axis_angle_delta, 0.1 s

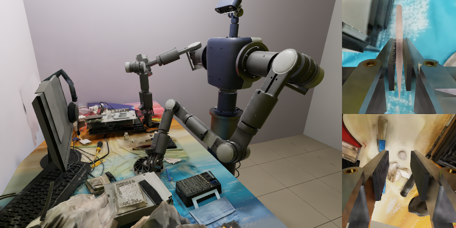R 408 -195 99, -6 -2 -100, 38 -92 0, 26. L 514 238 32, 44 43 -79, 27 -90 -34, 8. Camera 669 929 575, -32 -88 -34, -94 34 0

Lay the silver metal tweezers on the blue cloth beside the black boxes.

right position: -0.3 -0.1 -0.3; rotation: -0.27 0.73 0.63 0.5; gripper: 2.8
left position: 0.1 0.1 -0.2; rotation: 0.18 -0.72 0.67 0.3; gripper: 0.2
